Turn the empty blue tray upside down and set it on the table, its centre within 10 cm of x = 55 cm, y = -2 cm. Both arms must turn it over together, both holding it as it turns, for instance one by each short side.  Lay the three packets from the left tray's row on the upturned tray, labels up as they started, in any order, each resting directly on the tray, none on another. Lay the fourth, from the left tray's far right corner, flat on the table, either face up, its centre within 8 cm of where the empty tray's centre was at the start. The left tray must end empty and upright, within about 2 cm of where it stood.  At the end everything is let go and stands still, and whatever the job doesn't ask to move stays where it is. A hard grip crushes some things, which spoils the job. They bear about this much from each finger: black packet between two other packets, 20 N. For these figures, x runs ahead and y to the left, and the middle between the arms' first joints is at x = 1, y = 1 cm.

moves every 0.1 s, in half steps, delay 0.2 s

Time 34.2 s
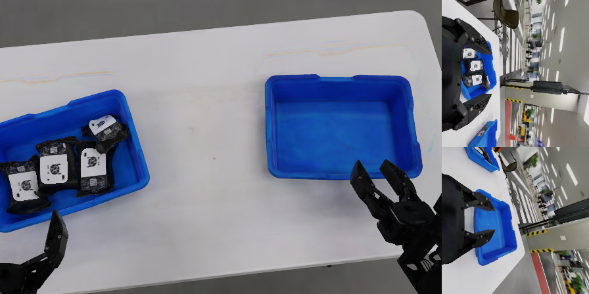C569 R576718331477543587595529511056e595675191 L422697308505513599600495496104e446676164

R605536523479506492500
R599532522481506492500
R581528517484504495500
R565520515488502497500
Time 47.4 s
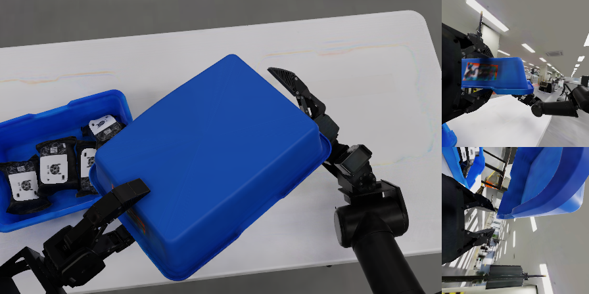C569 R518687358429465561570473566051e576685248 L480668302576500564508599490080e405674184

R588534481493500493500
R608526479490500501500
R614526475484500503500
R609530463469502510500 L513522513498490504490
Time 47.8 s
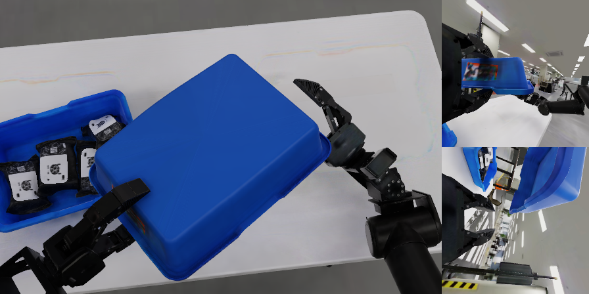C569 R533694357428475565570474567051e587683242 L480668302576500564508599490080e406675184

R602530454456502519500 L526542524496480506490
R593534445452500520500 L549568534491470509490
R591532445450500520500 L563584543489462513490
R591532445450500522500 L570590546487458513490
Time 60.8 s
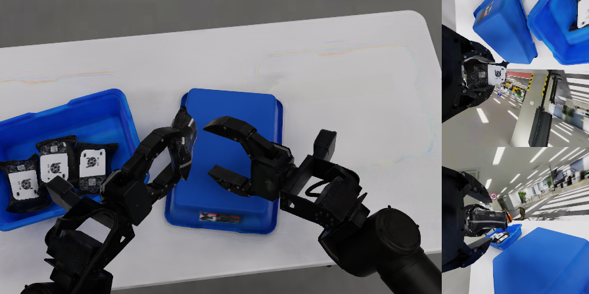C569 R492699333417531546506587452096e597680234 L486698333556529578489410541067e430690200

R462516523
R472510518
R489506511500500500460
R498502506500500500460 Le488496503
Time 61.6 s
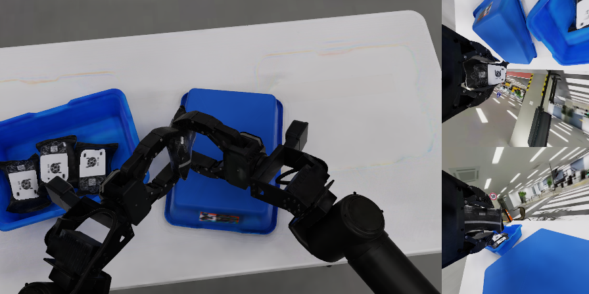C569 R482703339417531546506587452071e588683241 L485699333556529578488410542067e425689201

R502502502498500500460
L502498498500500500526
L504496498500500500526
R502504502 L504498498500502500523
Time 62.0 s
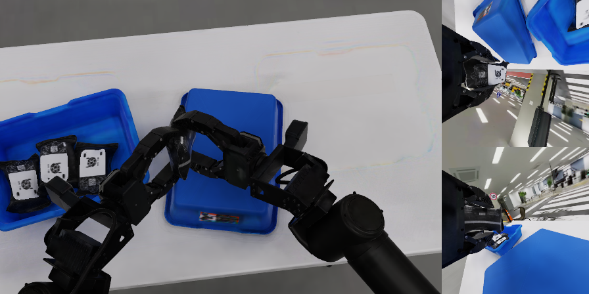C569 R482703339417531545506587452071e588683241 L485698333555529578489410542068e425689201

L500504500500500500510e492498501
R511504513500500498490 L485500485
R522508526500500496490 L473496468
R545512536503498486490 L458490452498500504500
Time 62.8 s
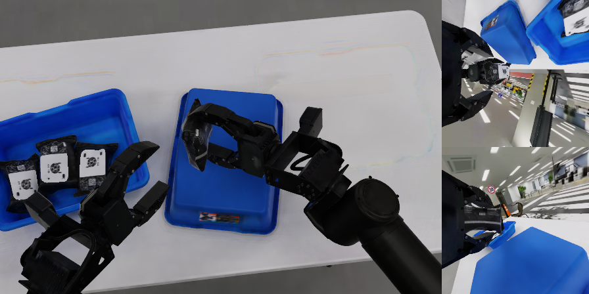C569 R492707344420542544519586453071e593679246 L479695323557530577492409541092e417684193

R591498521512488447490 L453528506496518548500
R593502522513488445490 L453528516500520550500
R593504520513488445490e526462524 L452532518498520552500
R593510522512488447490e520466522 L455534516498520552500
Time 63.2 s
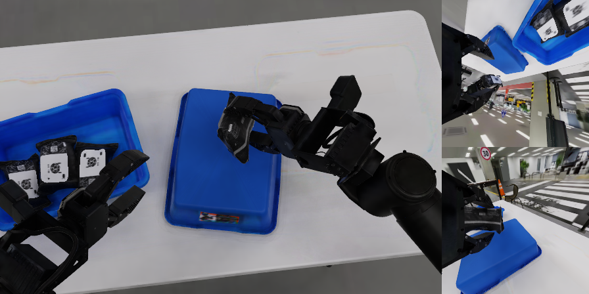C569 R511710349438566542554575461071e602671252 L470699321554548569523412542082e405679197

R596518524512490449490 L456530519498520552500
R604542529510490451490 L454536518498520552500
R604560527508490452490 L454534518498520552500
R608574529508492452490 L448546520496520552500
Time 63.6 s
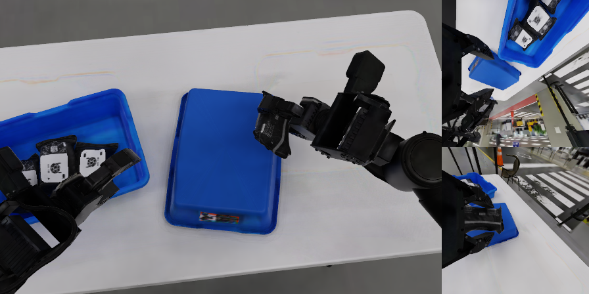C569 R531714353463582545581552472071e606664256 L461706323543567561559429537082e395673210

R606578531508492452490 L446552522498520552500
R604582529508492454490 L438564523498520552500
R602578528508492456490 L438570523496520552500
R585566521505494464490 L436570523496518552500
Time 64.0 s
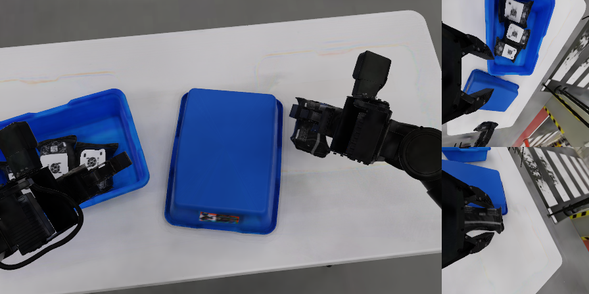C569 R552728359490587549595522480071e607660259 L451715327524580554586456527082e392668222

R565552517502494472490 L442566521496518548500
R533528509501496486490 L455556516497516540500
R512508503 L463544515497512532500
L481524508499506516500
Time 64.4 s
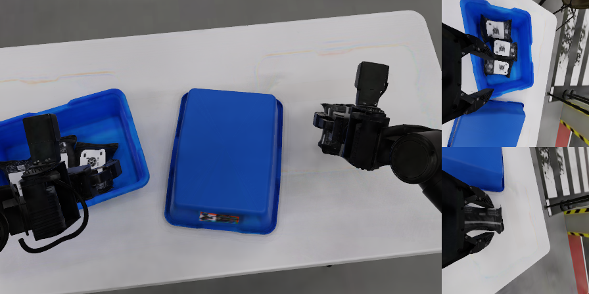C569 R568741363507585552599501485071e606660261 L439729331501586551598490515082e392667231

L494508503
hold
L496502502
L496502502
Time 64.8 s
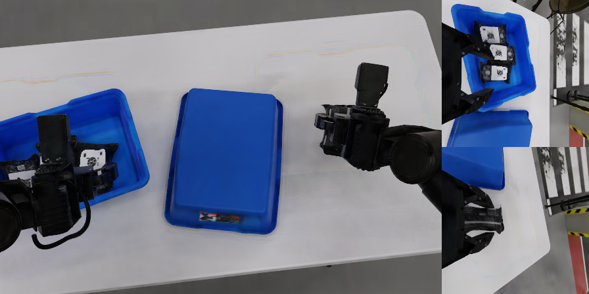C569 R568741363508585552599500486071e606660261 L436733332495586550599500510082e394667234

L496502502
L496502502
L496502500
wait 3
R500506500 L500516504
R500512500 L497530510
R498526500 L499554512498502500500
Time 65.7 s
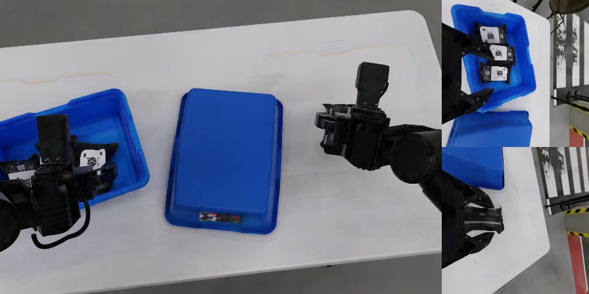C569 R569741364508585552599500486071e606660261 L435733332494586550599500510082e394667234

R496538498 L497568518
R497542494 L503558512
R498540494 L507544507
R496532496 L517532509
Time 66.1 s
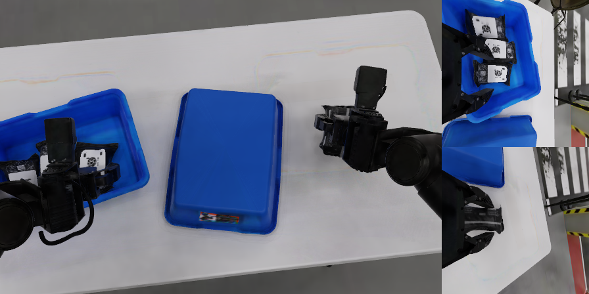C569 R569746364508584553599500486071e604662261 L435744335495586550600501509082e397669236

R498526496 L519530512
R496518496 L519520512
R497514494 L513514507
R496510496498500500520 L508506505502502500460
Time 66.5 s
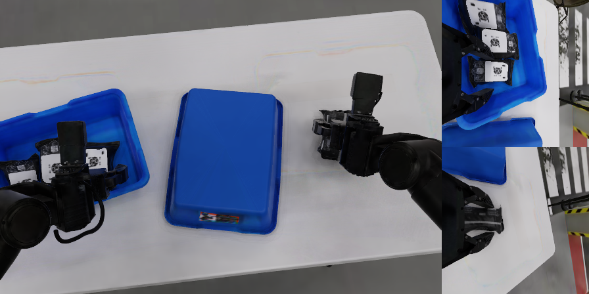C569 R569751364508585553599500485071e602663262 L438750337495587550600501509082e401672237

R496506496498500500520 L504502502500502500460
R496504498500500500517 L500500500500500500460
R496500498500500500508 L500502498500500500460
R496502498 L500502498500500500460
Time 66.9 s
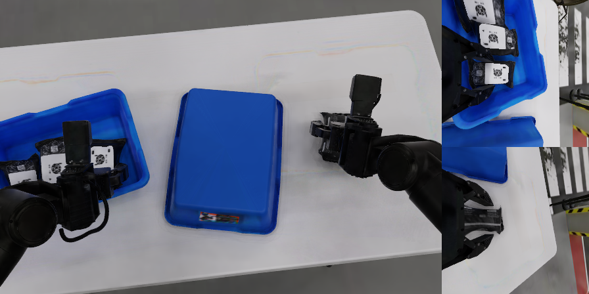C569 R569752364508585552599499485085e602664262 L439751338495586550600501509065e402672238

R494502496 L500502498500500500460
R494502496
R496502496
R495490490 L500482498
R493476483 L500464500
R494456479 L500436506
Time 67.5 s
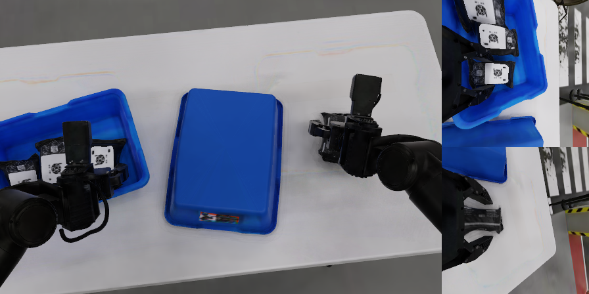C569 R569752364509585552599499485089e602663261 L439751337495586550600501509064e402672238

R492444475 L501420508
R492428475 L519412516e505496514
R490418475 L535412519e516502525
R492412479 L566422527502504498490
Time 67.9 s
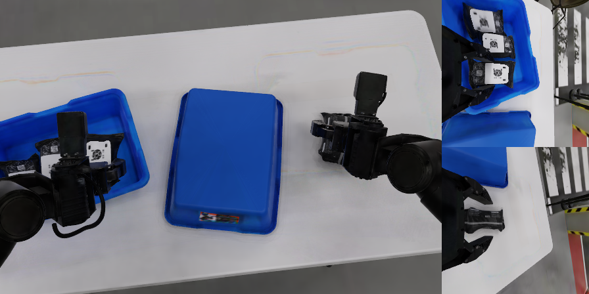C569 R569742360509585552599499485089e607661259 L440739337495587549600501509064e400670240

R492412481e523482486 L579434535502506498490
R493426485e517486487 L601460538502508498490
R493438489 L611480541500510500490
R497468492 L621496540500510500490
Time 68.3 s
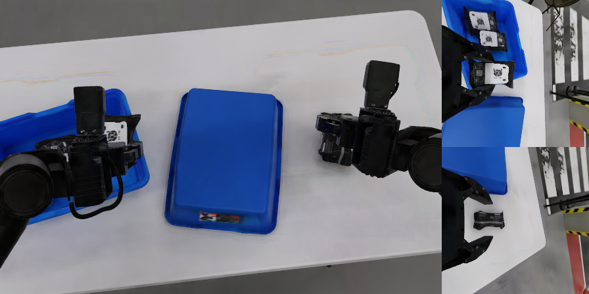C569 R568726356509585552599499485089e613656256 L453726342496586550600501506064e407671247

R496488498 L621498544500508500490
L621502544500508500490
L621500546500510500490
L615500542500510500490
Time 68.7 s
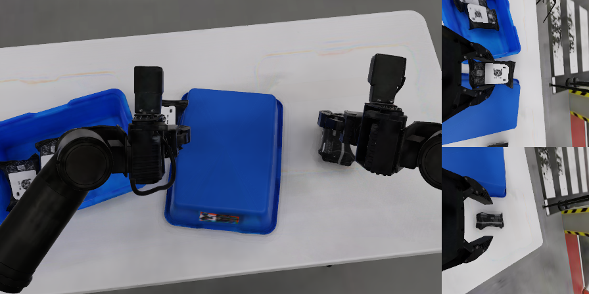C569 R568720355509585552599499485089e614654256 L477725350500586550600501500064e424671259

L611500541500508500490
L592500534500506500490
L574500528
L535500517
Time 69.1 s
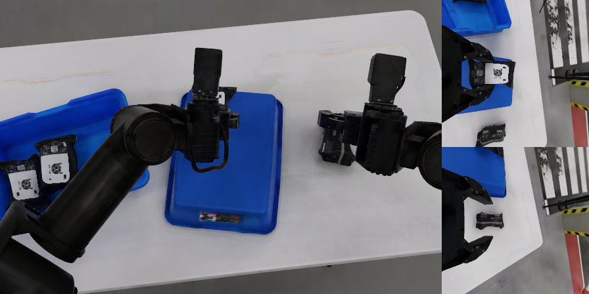C569 R567720355508585552599499485089e614654256 L500725358504587550600500493064e441665269

L512498505e503486510
L496500502e491492507
L494498503
L498498502
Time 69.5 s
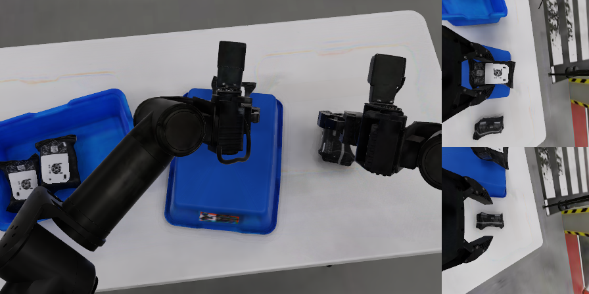C569 R567720354508585552599499485089e614654256 L508726361504587550600500492064e448662273

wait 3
L498506500
L498514498
L498526496
L498534494
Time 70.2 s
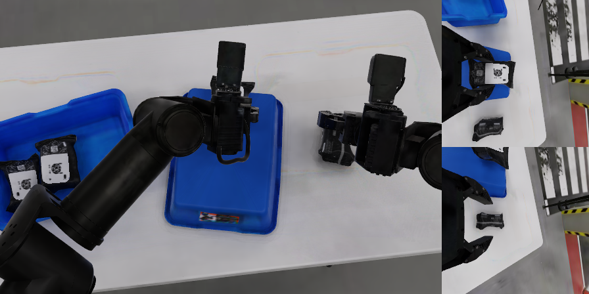C569 R567720354508585552599499485089e614654256 L507726361504586550600500492064e447661273

L496528496e490494503
L498518498e489488507
L494506503502502502516
L498502502502502502516
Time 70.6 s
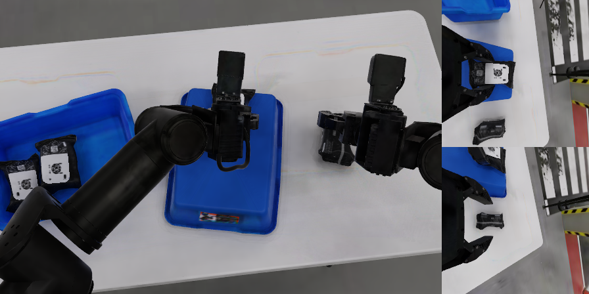C569 R567720354508585552599499485089e614654256 L508731360504587550600499492064e446662272

L498500502500500500514
L500498502500500500506
L500482498
L500464494
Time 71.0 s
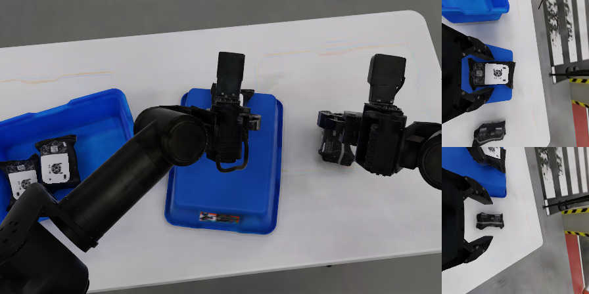C569 R567720354508585552599499485089e614654256 L507732360504586550600501492078e445661273

L493446489
L483438489e459486507
L455446482500498498500e436490501
L427454480500496500500
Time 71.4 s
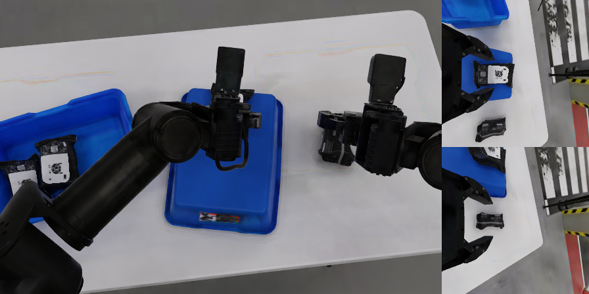C569 R567720354508585552599499485089e614654256 L506725358504587550600501492079e442661273

L400474474498494500500
L388482469498494500500
L376498466498494500500
L380506466498492500500
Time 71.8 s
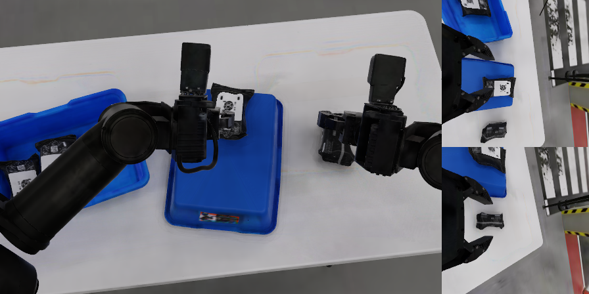C569 R567720354508585552599499485089e614654256 L490717353502587549600500495079e427660270

L378522466496490500500
L380528466496490500500
L376534466496490500500
L378534466496490500500
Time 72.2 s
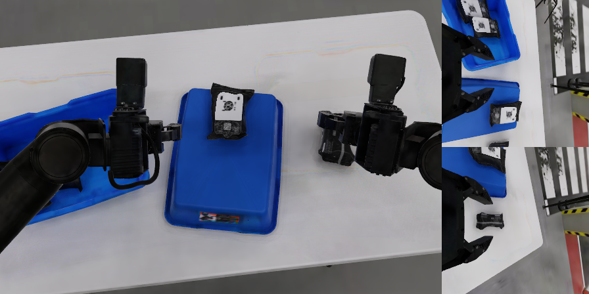C569 R567720354508585552599499485089e614654256 L465719347499588547600500501079e409661260

L376534466496490500500
L378534468496490500500
L380532468498490502500
L384532468498490502500
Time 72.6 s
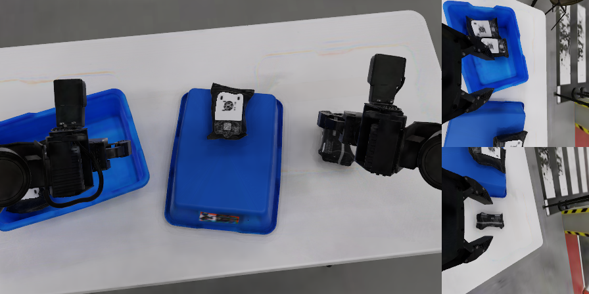C569 R567720354508585552599499485089e614654256 L441726340497589545600499508079e395658248

L404526474496492502500e471490458
L419522479496492502500e481494466
L459510489
L482504497
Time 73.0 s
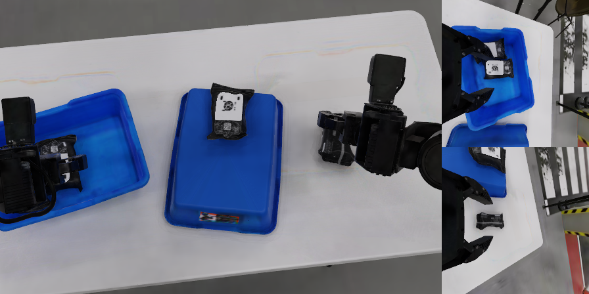C569 R567720354508585552599499485089e614654256 L420732334494590542599501514079e387655239

hold
hold
L499514508502498498500
L499530516
L497550516500496500500
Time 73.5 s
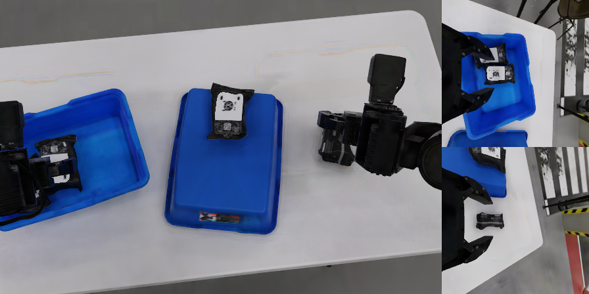C569 R567720354508585552599499485089e614654256 L416734334493590542599501516079e386655237

L499558516498494500500
L501552512
L499542510
L503536510
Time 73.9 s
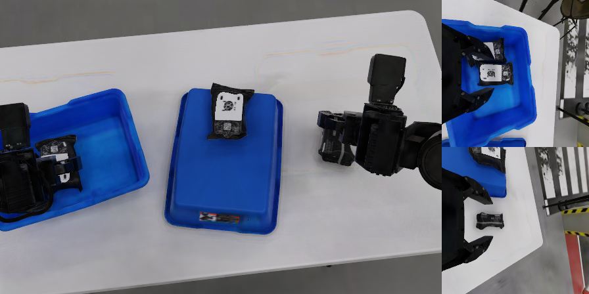C569 R567720354508585552599499485089e614654256 L416743337492590542598500518079e390659240

L509534511
L511528509
L507520507
L504510504500500500495
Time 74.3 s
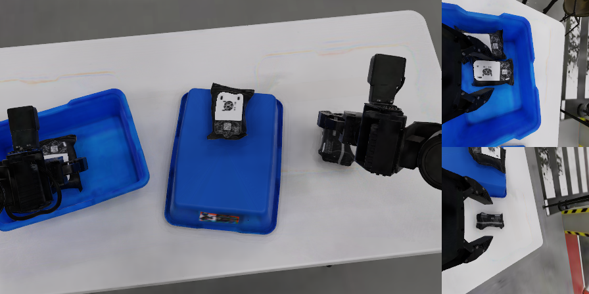C569 R567720354508585552599499485089e614654256 L417750339492591542598500519079e393661242

L504504502500500500495
L502500500500500500490
L502500500500500500490
L500500500500500500490
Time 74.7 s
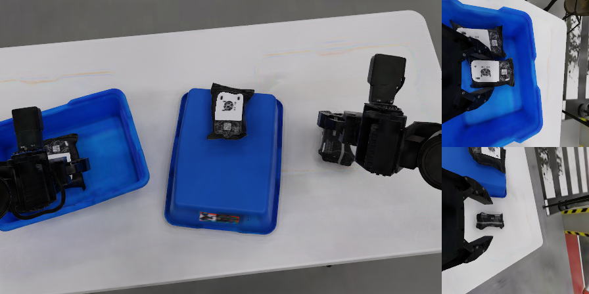C569 R567720354508585552599499485089e614654256 L417752340492591542598500519075e395662243

L500500500500500500490
L500500500500500500490
L500500500500500500490
L500500500500500500490
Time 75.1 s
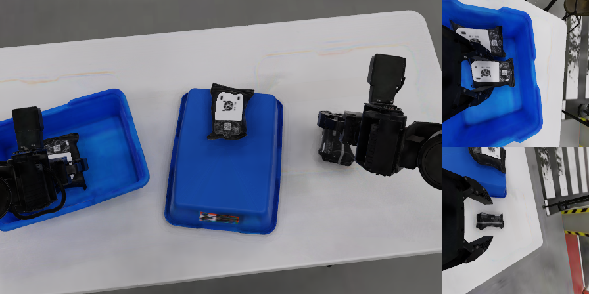C569 R567720354508585552599499485089e614654256 L417752340492591542598500519065e395662243

L500500500500500500495
L500500500500500500495
L508480499500500500495
L514460497500500500505
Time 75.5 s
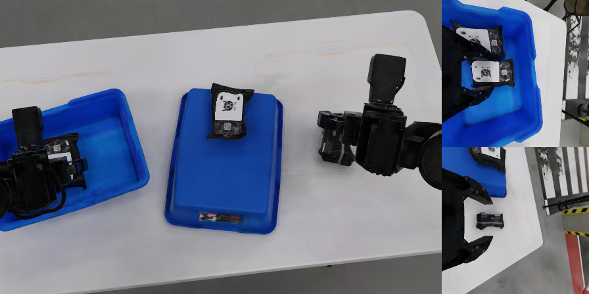C569 R567720354508585552599499485089e614654256 L417752340492591542598500519064e394662243

L526434498
L532420499
L556414499502504500500
L571416496502506500500e512510505
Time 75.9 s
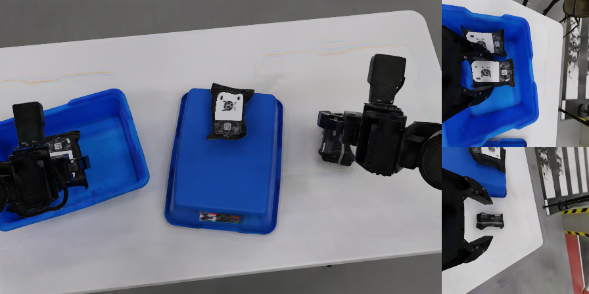C569 R567720354508585552599499485089e614654256 L421743338491591541598501519064e393661243

L595428492502508498500e523520510
L609440489502508496500
L622462484502510498500
L630478483502512498500
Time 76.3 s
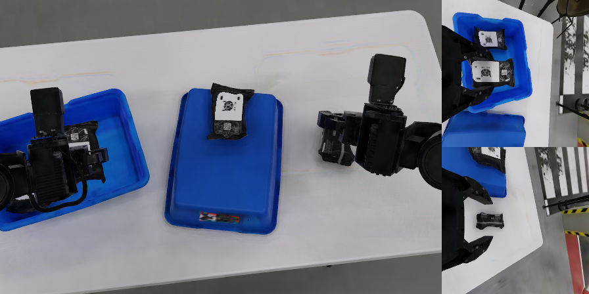C569 R567720354508585552599499485089e614654256 L436728337492591541599501516064e396663244

L640496479500514498500
L640500479500514498500
L642502480500514500500
L640500479500514500500
